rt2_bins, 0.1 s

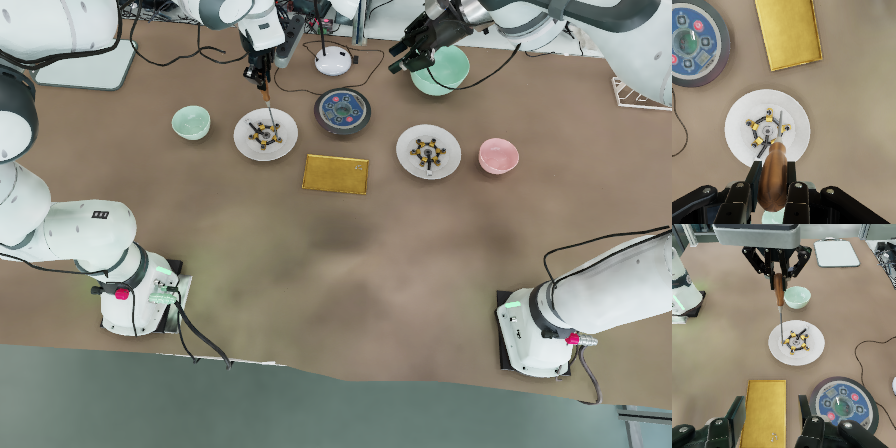R 452 -86 419, -2 71 -71, 100 2 0, 49. L 448 222 323, 1 6 -100, -98 22 0, 24. Camera -230 -12 1044, 40 3 -92, 9 -100 1

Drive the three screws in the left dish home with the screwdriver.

0 128 128 128 128 128 128 115 128 128 128 128 128 168 255
